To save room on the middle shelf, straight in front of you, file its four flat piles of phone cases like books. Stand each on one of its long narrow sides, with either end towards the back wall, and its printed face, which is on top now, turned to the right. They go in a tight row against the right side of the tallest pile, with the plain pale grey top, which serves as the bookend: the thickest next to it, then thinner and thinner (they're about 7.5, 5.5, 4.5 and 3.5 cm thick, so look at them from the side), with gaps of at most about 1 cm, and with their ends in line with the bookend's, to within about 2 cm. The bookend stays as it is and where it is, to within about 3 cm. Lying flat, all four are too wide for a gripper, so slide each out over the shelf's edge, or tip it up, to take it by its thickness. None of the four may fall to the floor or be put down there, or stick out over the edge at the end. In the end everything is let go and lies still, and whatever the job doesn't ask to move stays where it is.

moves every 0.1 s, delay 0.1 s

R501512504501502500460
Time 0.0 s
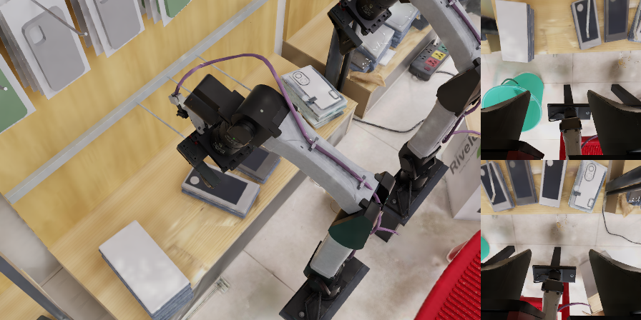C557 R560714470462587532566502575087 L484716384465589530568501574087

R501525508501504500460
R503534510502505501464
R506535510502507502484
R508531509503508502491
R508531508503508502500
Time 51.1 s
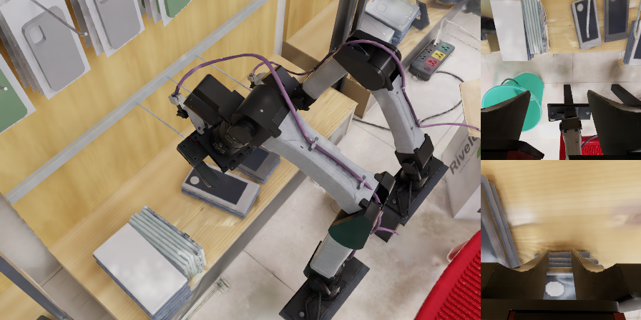C557 R518813485461583540570499571033 L484716384465589530568501574087

R500499491499496499500
R499499491499496499500
R499499491499496499500
R499498492500497500500
R498498492500497500500
R499498492500497500500
R498498492500497500500
R499498492500497500500
R498498493500497500500
R498498493500497500500
R498498493500497500500
R498498493500497500500
R498498493500497500500
R499498494500497500500
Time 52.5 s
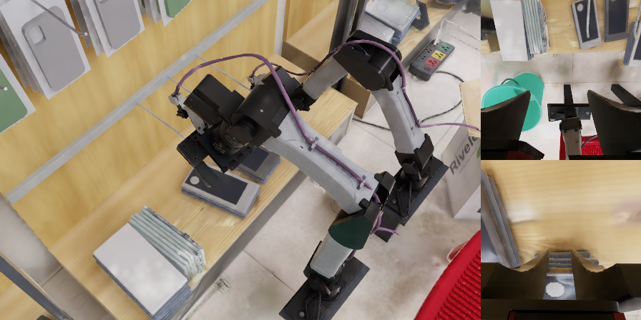C557 R518813483461584539570499572033 L484716384465589530568501574087

R499498496
R499499498
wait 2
R497491501502499503500
R494483504504499506500
R495472503506499509500
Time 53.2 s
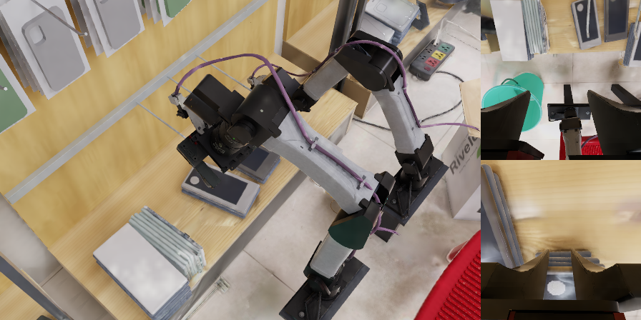C557 R518811482459582539568500573033 L484716384465589530568501574087

R498466501508500510500
R507468493506500508500
R514473487504500505500
R524480482504500501500
R528484481506501500500
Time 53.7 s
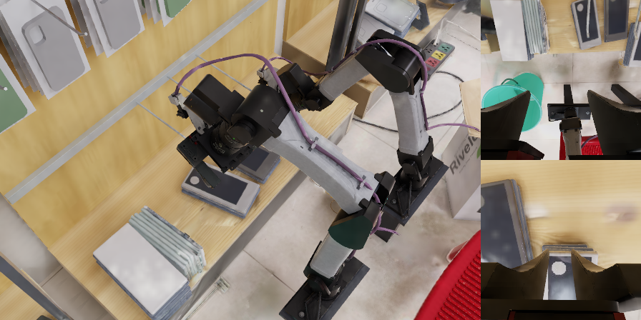C557 R520800479450575544567501574033 L484716384465589530568501574087

R526487484506501499500
R528491485508502497500
R531493484509503496500
R535494481510503495500
R526495490509503496500
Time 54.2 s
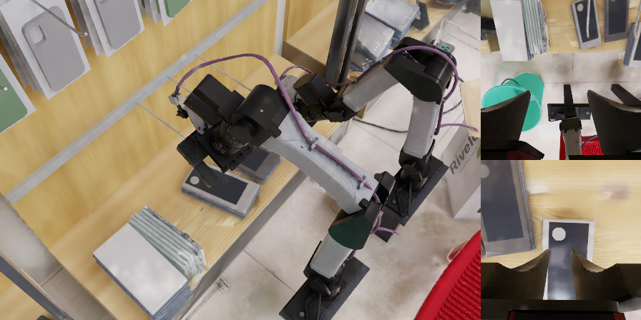C557 R532795468450572548566495575033 L484716384465589530568501574087

R524496489510503496540
R527497485511503495540
R533498478513503493537
R525497488511504495516
R521497486514504493508
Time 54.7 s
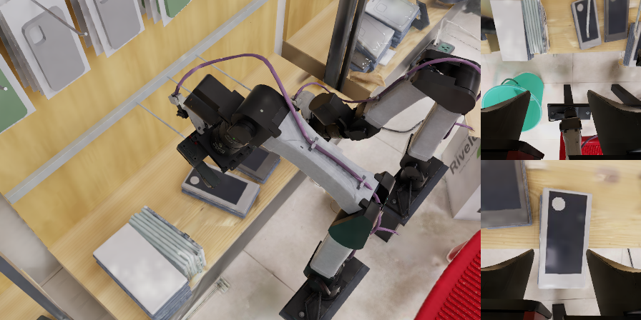C557 R543793457452568556563482576087 L484716384465589530568501574087

R521498480517504491500
R519498483515504492500
R512496490517505492500
R504494491519504491500
R497498489521502488500
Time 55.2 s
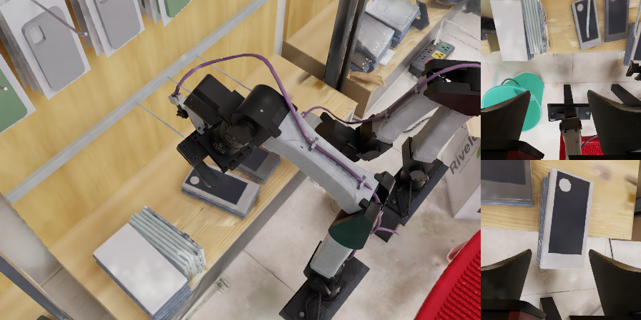C557 R547794447456564563554463575087 L484716384465589530568501574087

R489497492523502489500
R484497494524501491500
R485499495524501491500
R488503496524500491500
R489504497524499491500
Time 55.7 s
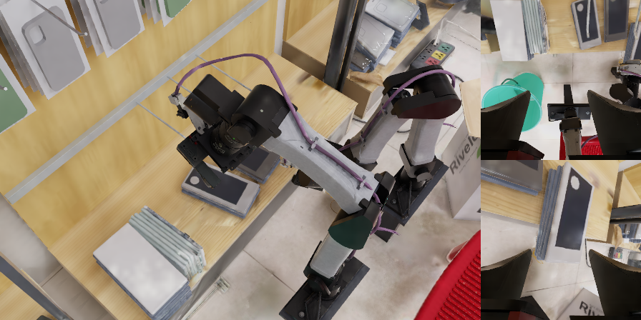C557 R545797440463555575536434566087 L484716384465589530568501574087

R490506497524499491500
R491508497524498490500
R491510497524497491500
R492510497524497491500
R493510497523496491500
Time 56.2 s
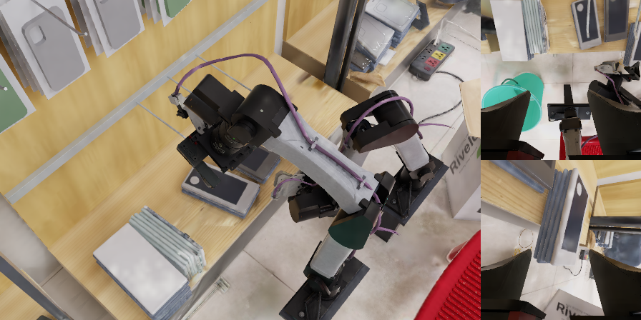C557 R543803437466541585516414548087 L484716384465589530568501574087

R492510497522495493500
R493511498520496495500
R496511499518496495500
R496507500513498499500
R497505502509499501500
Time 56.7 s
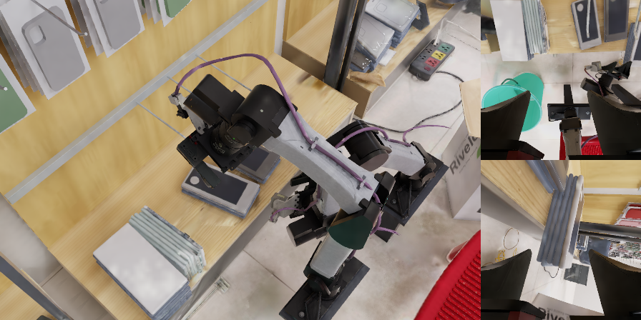C557 R542810435465527590500404529087 L484716384465589530568501574087

R496506502506500504500
R497508503505500503500
R497509503505501502500
R498508503505501501500
R498509504505501502500
